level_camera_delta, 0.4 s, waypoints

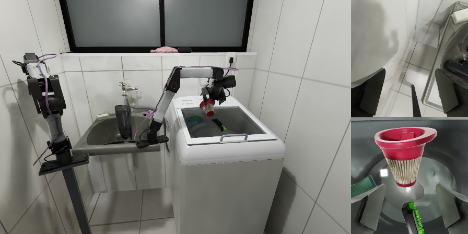R 244 334 1062, 0 67 74, 99 -8 7, 87. L -720 242 930, -36 57 74, 90 0 44, 87. Camera 535, 0 38 93, 100 0 0

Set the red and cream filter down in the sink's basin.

R491564527499496500500 L500500500
